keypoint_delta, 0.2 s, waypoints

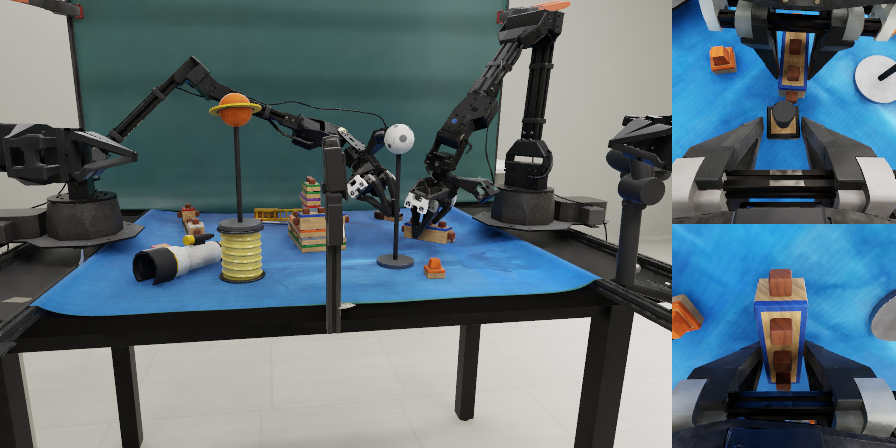R 182 236 964, -22 97 14, -60 -2 -80, 31. L 124 198 1016, 58 71 -39, -54 -3 -84, 30. Camera 274, 0 22 98, 100 0 0

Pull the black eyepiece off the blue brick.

R518484482496501487504500511 L488507549518500522500499508
